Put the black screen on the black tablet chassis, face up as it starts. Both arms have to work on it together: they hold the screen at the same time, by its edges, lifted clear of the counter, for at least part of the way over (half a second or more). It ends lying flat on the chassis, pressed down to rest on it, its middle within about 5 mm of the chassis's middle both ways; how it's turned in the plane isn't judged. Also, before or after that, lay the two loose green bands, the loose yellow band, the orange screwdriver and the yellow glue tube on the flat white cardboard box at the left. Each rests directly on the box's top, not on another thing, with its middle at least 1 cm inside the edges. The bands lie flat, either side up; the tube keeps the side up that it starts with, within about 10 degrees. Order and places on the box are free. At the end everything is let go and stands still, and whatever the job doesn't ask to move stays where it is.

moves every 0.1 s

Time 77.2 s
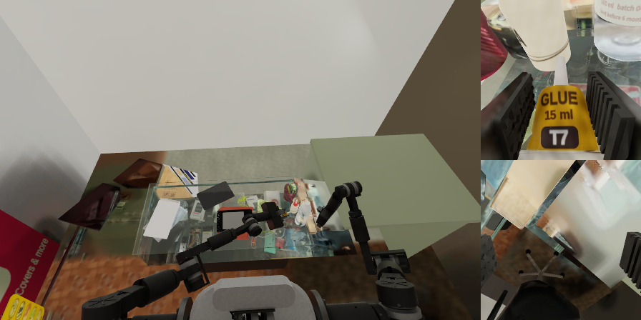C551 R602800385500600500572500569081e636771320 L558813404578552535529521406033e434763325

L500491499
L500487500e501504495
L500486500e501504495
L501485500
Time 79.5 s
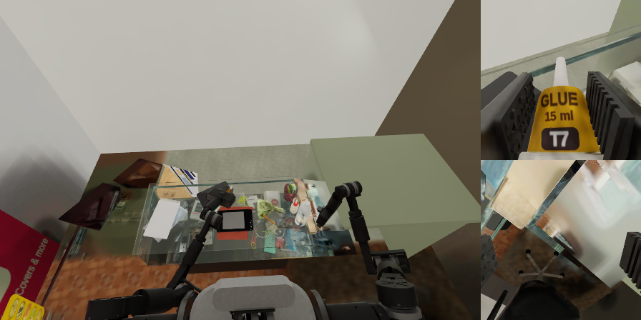C551 R602800385500600500572500569081e636771320 L471799438535548580592497461033e423785299

L341511501496464499490e488517465
L389511496498476500490e491512475
L395510483498477501490e493510476
L363507469497468502490e492511471
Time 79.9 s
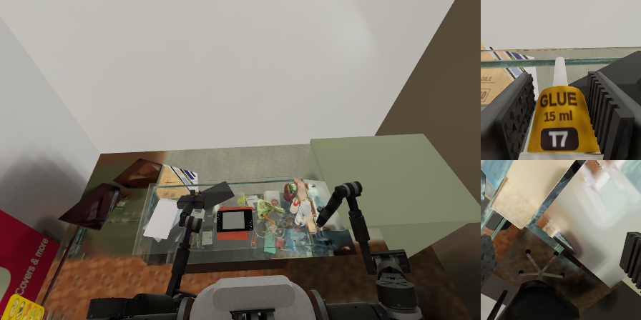C551 R602800385500600500572500569081e636771320 L418802433500551586600496503033e420789288

L359507458497468503490e491510470
L397503460498476503490e493507477
L440501473499486502490e496504486
L478501489500495501490e498502494
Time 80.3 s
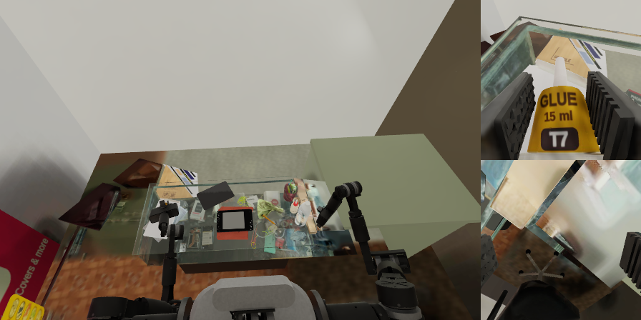C551 R602800385500600500572500569081e636771320 L382803418473553580595500532033e418792280

L496501498
hold
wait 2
L500505500
L500509500
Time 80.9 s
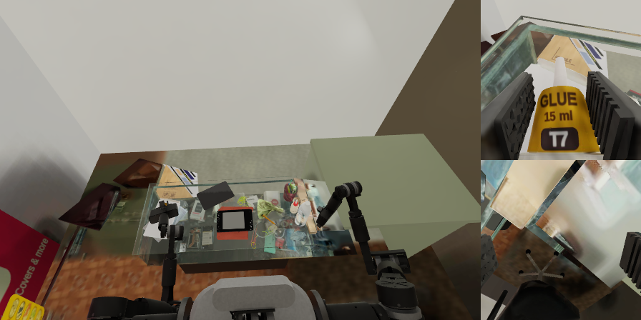C551 R602800385500600500572500569081e636771320 L381804418473553580595499533033e417792279

L500512499e475506495
L499512499e468507494
L498507500
L499504500
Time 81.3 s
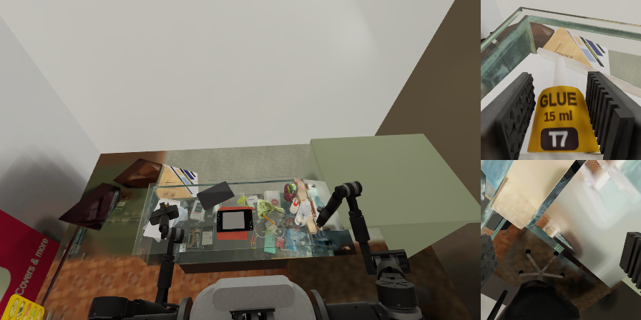C551 R602800385500600500572500569081e636771320 L381808418472553580594499533033e409794277

L500504500e479502499
L500503500500500500518e479502499
L498501500500501501518
L499500500500500500509
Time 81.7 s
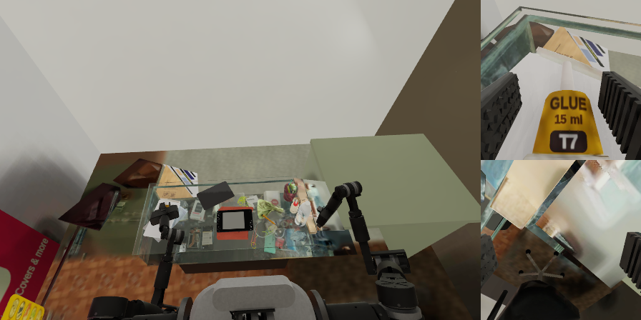C551 R602800385500600500572500569081e636771320 L380809418472553580594499533050e405795277

hold
hold
hold
L500494500
L500488500
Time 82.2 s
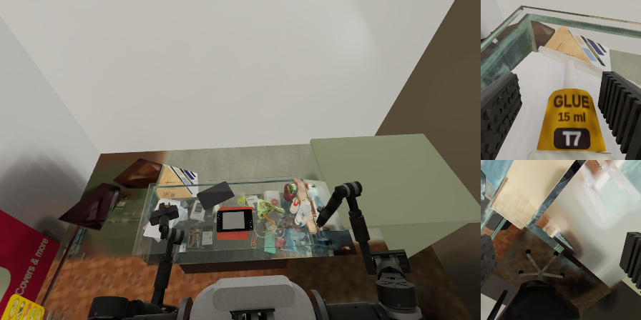C551 R602800385500600500572500569081e636771320 L380808417472553580594500533050e404795277

L500488500
L500488500e482500505
L500486500e479500506
L499487501
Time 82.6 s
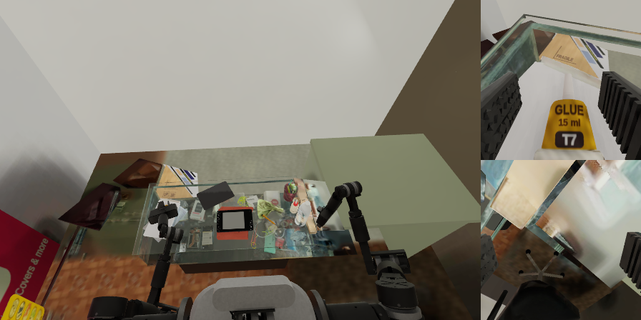C551 R602800385500600500572500569081e636771320 L380803417472553580594500533050e400795278

L500491501500500500491
L500493501500500500491
L500493501500500500485e489499503
L500493500500500500488e488499503
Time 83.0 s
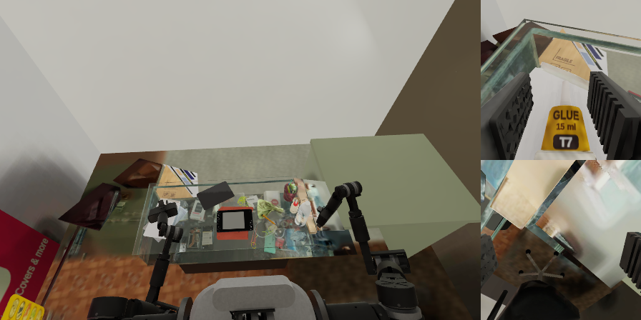C551 R602800385500600500572500569081e636771320 L381800417472554580594500533034e398794280

L499495501501501501495
hold
hold
hold
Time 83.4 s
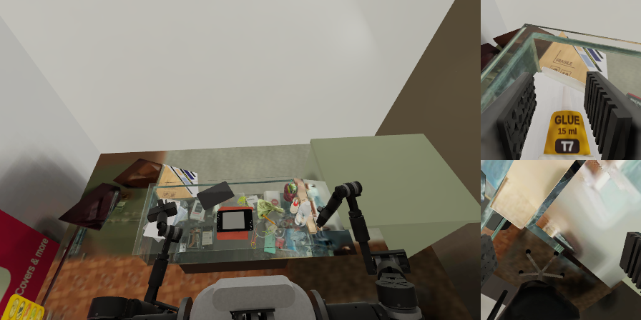C551 R602800385500600500572500569081e636771320 L380799418472553580594500533031e396794280

hold
L504501501499501500500e501500502
L514503504498504501500e503499505
L530505509497508502500e505498509
L545507512495513504500e507497514
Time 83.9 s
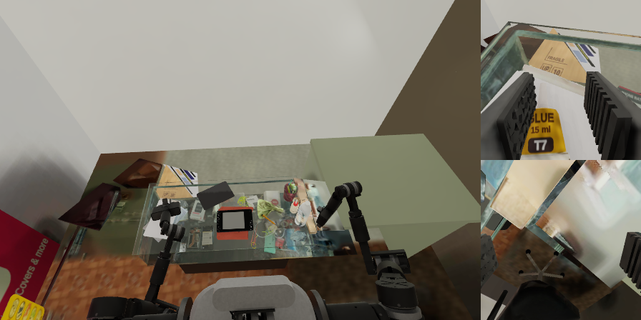C551 R602800385500600500572500569081e636771320 L388801420478555580597504524031e397794283

L559507514495518505500e509495518
L572507515495521506500e511494521
L582507513494524508500e513492525
L591505510494528510500e515490527
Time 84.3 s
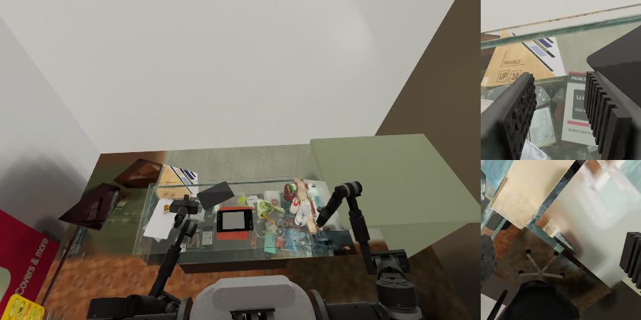C551 R602800385500600500572500569081e636771320 L419805426499562579598515490031e401791291

L597503506495531511500e516488529
L600501500497533512500e517487529
L601500493498534513500e518485529
L599499486499535514500e519483530
